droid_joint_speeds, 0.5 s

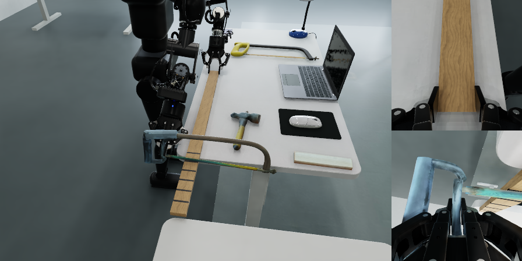R joints 65 -10 -101 71 79 -21 -4, 184 -611 51, -10 -77 -64, 98 1 -18, 14. L joints -58 6 21 -68 -57 1 14, 264 0 17, 1 -62 -79, -100 -2 1, 46. Camera 434 -1277 703, -16 76 -63, 98 19 -2

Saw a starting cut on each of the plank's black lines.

[-0.11, -0.07, 0.07, 0.37, 0.15, -0.14, 0.53, 1.00, 0.00, 0.00, -0.01, 0.00, 0.01, 0.00, 0.00, 1.00]
